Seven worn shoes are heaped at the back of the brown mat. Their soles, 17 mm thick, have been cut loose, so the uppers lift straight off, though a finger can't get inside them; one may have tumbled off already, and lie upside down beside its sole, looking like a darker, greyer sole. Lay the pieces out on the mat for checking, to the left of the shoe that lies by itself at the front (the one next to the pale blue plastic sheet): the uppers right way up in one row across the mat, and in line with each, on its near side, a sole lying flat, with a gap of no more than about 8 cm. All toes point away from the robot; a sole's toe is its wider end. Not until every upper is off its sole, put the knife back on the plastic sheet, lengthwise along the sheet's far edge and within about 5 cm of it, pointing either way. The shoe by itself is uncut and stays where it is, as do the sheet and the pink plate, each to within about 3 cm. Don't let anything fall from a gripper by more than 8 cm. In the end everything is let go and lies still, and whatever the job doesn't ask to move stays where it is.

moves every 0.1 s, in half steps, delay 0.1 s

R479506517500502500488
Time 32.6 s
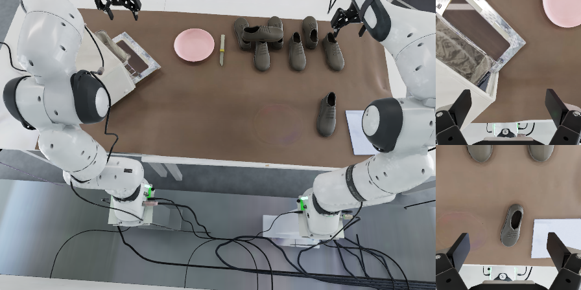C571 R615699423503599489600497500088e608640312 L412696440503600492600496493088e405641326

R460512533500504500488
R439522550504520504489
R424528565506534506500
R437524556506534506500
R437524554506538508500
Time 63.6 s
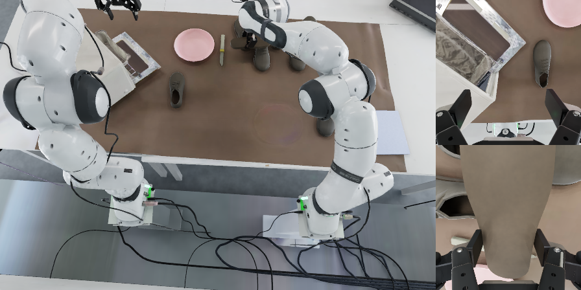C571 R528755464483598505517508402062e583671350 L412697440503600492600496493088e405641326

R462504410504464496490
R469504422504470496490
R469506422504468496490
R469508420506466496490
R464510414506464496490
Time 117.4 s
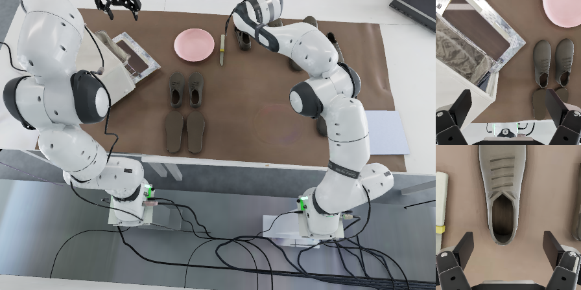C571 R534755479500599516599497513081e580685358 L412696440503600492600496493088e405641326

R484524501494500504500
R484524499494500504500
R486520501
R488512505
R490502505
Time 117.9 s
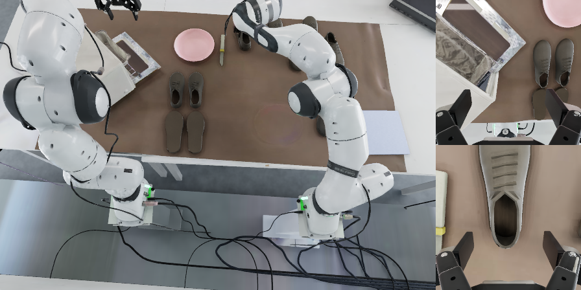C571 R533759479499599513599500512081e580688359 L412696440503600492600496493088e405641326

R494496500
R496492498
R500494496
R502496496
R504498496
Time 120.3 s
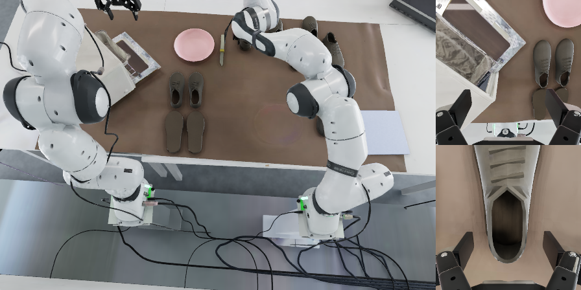C571 R533769477499599511599499514081e579689360 L412696440503600492600496493088e405641326

R495512514
R495510514
R495510514
R493510514
R495510512
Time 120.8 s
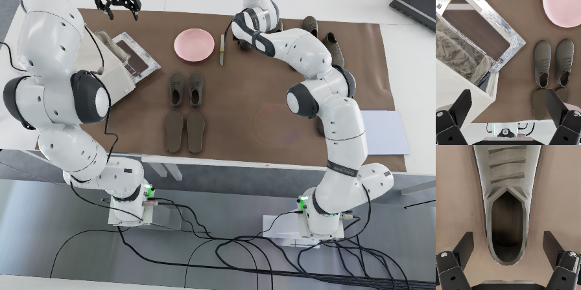C571 R532769478499599512599499514081e579690360 L412696440503600492600496493088e405641326

R497508508
R496504506
R498498504
R498496504
R498496504
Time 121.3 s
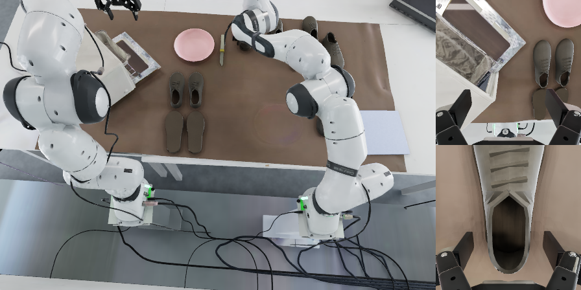C571 R532771479499599513599500514081e579690360 L412696440503600492600496493088e405641326

R498496504
R498496502
hold
hold
hold
hold
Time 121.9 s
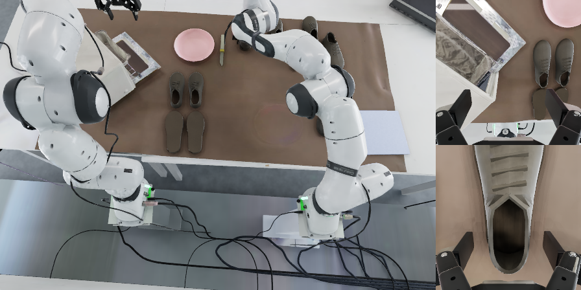C571 R532770480498599514599500514081e579691360 L412696440503600492600496493088e405641326

hold
hold
hold
hold
hold
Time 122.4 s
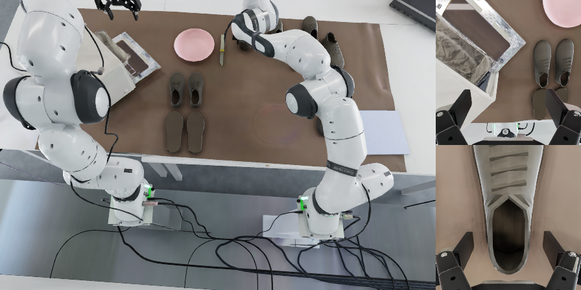C571 R532770479498599513599500513081e579691360 L412696440503600492600496493088e405641326

hold
R500500500500500500460
R500500500500500500460
R502500500500500500460
R502500500500500500460
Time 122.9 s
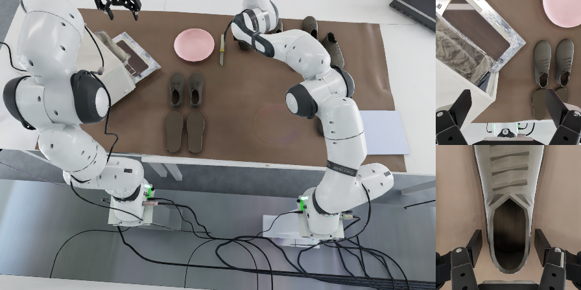C571 R532770479498599513599500513048e579691360 L412696440503600492600496493088e405641326

R500500500500500500460
R502500500500500500460
R502500498500500500460
R502498498500500500460
R502452500
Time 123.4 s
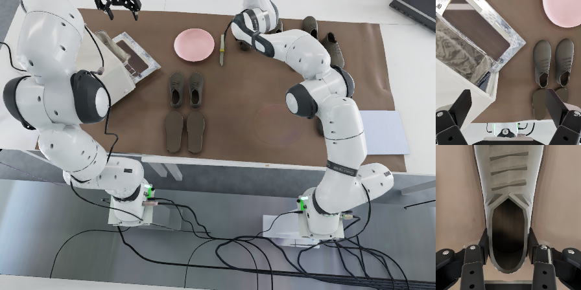C571 R532770479498599513599500513044e579691360 L412696440503600492600496493088e405641326

R502404500
R500406500
R500426500
R500460498
R500486498
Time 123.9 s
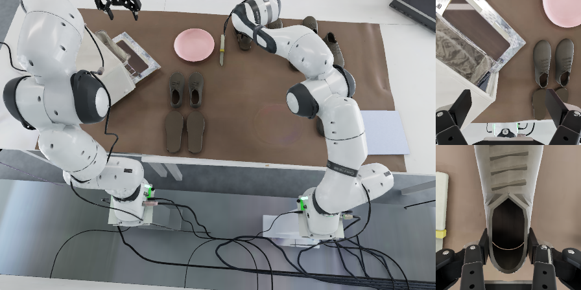C571 R532759479498599513599500513044e579690360 L412696440503600492600496493088e405641326

R500496498
R500496498
R500496498
R500496498
R500496498
R500496498
R500496498
R500496498
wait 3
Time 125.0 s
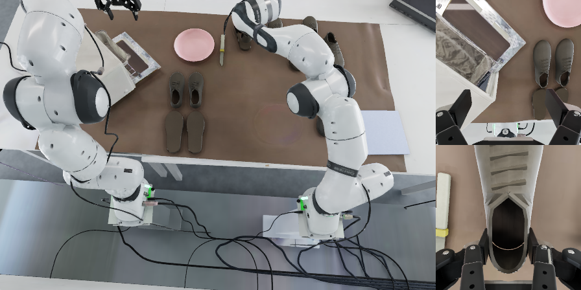C571 R532758480498599514599500513044e579689359 L412696440503600492600496493088e405641326

hold
hold
hold
hold
hold
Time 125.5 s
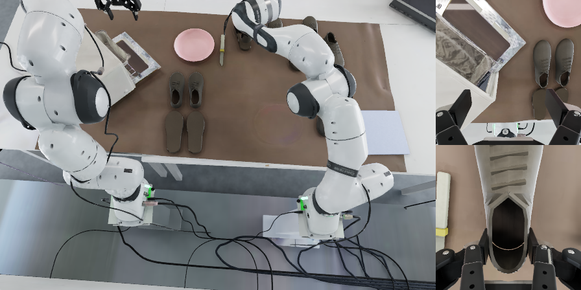C571 R532758479498599513599500513044e579689359 L412696440503600492600496493088e405641326

hold
hold
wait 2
R496500494
R493500486
R481500459
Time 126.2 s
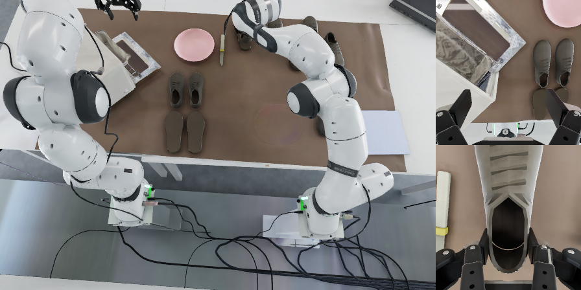C571 R532758479498599514599500513044e579686358 L412696440503600492600496493088e405641326

R470498434500504500490
R462496412
R473494418498508498490
R476492413498508498490
R478494413500510498490
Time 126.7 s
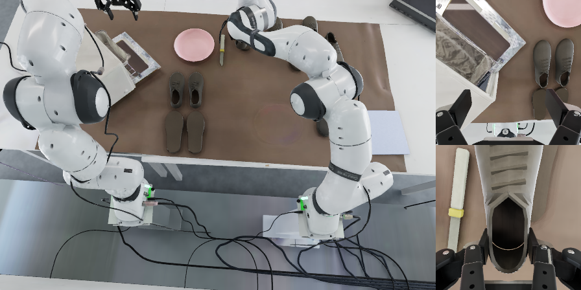C571 R524758467497599513599501515044e579676352 L412696440503600492600496493088e405641326

R474498411502512498490
R481500425502510498490
R479498425502510498490
R479496425502510496490
R475496419504510496490
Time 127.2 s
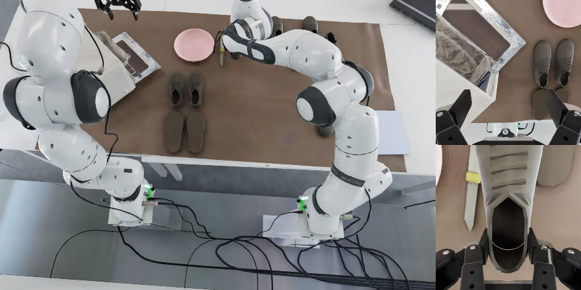C571 R518758452497599512599502512044e579665343 L412696440503600492600496493088e405641326

R480494435504510496490
R478494433504510496490
R478492433506510496490
R475494429506510496490
R480492443506508496490
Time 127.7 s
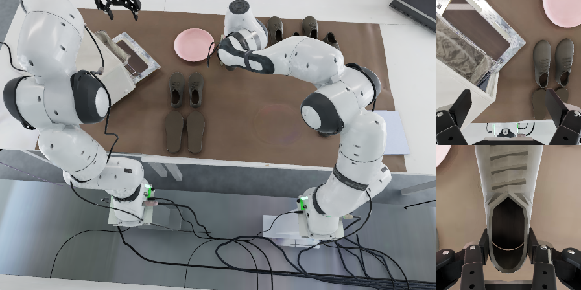C571 R511759437497599511600502509044e578659336 L412696440503600492600496493088e405641326

R478492439506508496490
R478490439508508495490
R472492432508510495490
R476492445508508495490
R476490443506508496490
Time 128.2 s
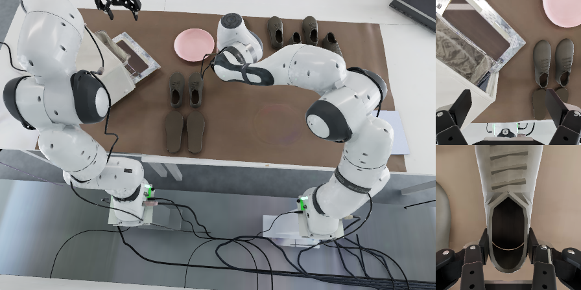C571 R505759422498599511600502507044e579654329 L412696440503600492600496493088e405641326

R474490442506510496490
R470490436508510495490
R475490450508508497490
R473498450508508497490
R475508448508508497490
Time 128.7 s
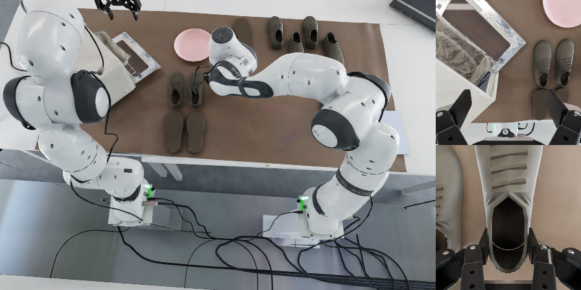C571 R499759408498599510600501505044e579651323 L412696440503600492600496493088e405641326

R472516446508508497490
R477514459508506497490
R485524483508506497490
R494528504508506497490
R499532518508506497490
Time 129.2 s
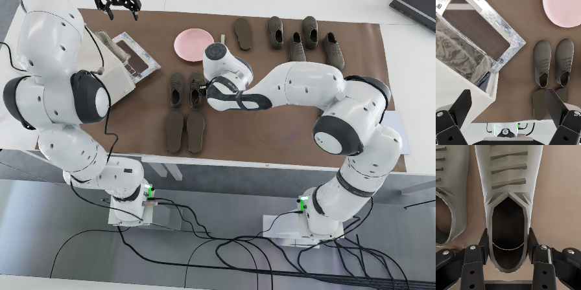C571 R495764398499599510600501504044e578650320 L412696440503600492600496493088e405641326

R497534522508506497490
R494532526508504497490
R492530529508504497490
R490526529508506497490
R490522529508506499490
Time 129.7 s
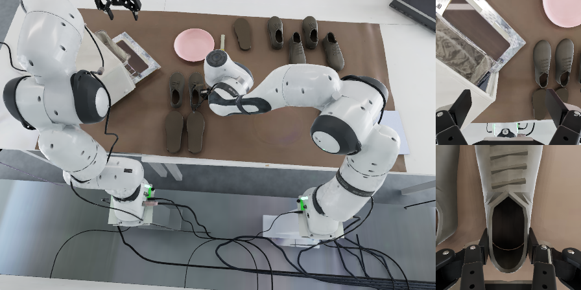C571 R496770397499599511600500504044e577650321 L412696440503600492600496493088e405641326

R490520529506506500490
R492520529506504498490
R492516529506506498490
R492512531508506497490
R490506531508504499490
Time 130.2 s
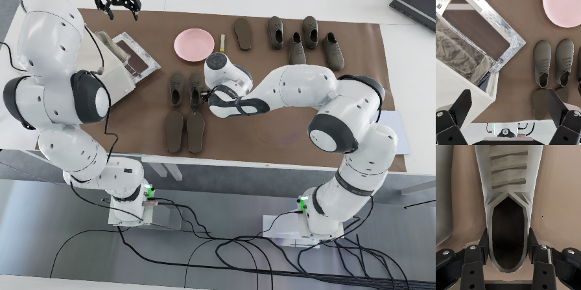C571 R496773397499599511600501503044e576651322 L412696440503600492600496493088e405641326

R492506531508504497490
R492504529506504498490
R492504529506504498490
R490502527506504500490
R487500523
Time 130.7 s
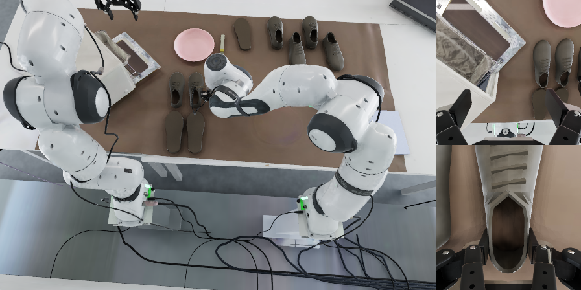C571 R496774398500599513600500502044e576652323 L412696440503600492600496493088e405641326

R489500515
R491498509
R496498502
hold
R502498496
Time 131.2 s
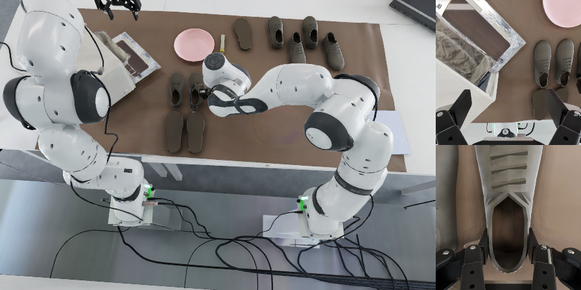C571 R494774401499599514600501501044e574653324 L412696440503600492600496493088e405641326

R504498496
R504498496
R504498496
R504498496
R504498496
R504498496
R502498498
R502498498
R502498498
R502496498500500500538
R502496498500500500538
R502496498500500500538
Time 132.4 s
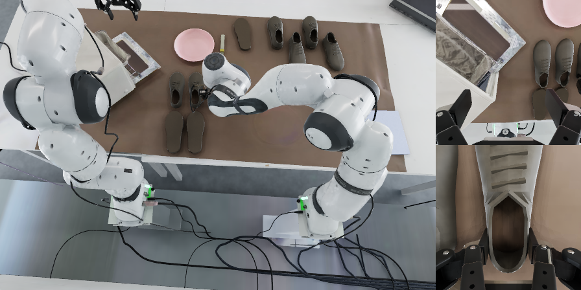C571 R495774401500599514600500502051e575653324 L412696440503600492600496493088e405641326

R502496498500500500530
R506462508500500498518
R511426517500500498505
R521420541
R530426562
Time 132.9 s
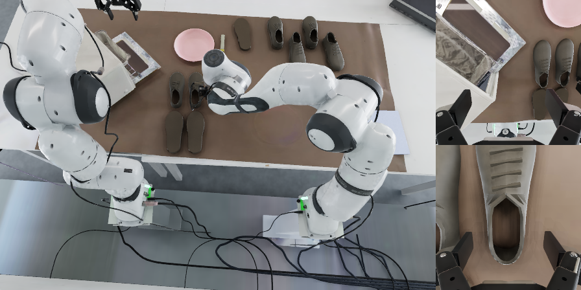C571 R496766402501599515600499500082e576652323 L412696440503600492600496493088e405641326

R537448578498494502500
R528476566496492502500
R524496569494492504500
R523506571492492505500
R521514581492492505500
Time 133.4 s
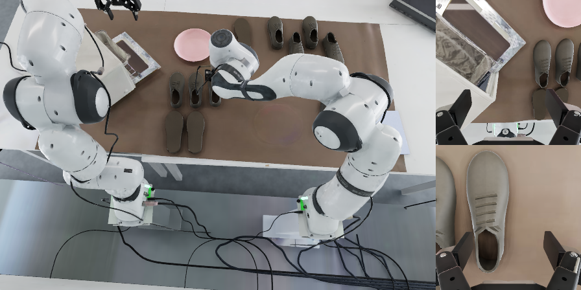C571 R504757415502598517600497501082e580650324 L412696440503600492600496493088e405641326

R513518571492492505500
R511522575490492507500
R511522577490492507500
R516520587490490507500
R511520575492492506500
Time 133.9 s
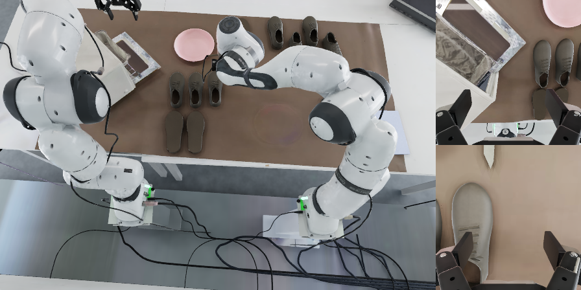C571 R511757429503598517600496503082e580654329 L412696440503600492600496493088e405641326

R511520577493492508500
R511522579493492508500
R516520587493490508500
R511520575493492508500
R513522579493492508500
